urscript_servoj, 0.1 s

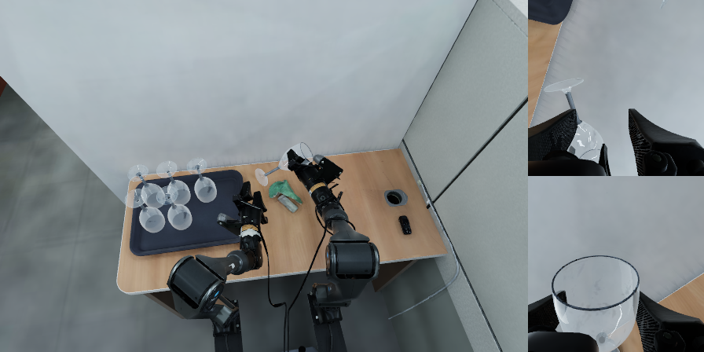R joints -9 84 -34 -31 -40 73, 412 -127 216, 96 22 -16, 2 -64 -76, 73. L joints -45 82 -16 -41 -64 -102, 322 35 195, 99 -11 -5, 10 49 86, 55. Camera -173 26 1047, 54 -4 -84, -11 -99 -3
servoj([-0.1647, 1.4739, -0.5849, -0.5474, -0.6913, 1.2719]) # right
rq_move(67) # right
servoj([-0.7916, 1.4373, -0.2736, -0.7165, -1.1200, -1.7813]) # left
rq_move(114) # left

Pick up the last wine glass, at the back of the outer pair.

servoj([-0.1066, 1.3996, -0.5151, -0.6253, -0.8248, 1.4837]) # right
rq_move(94) # right
rq_move(112) # left
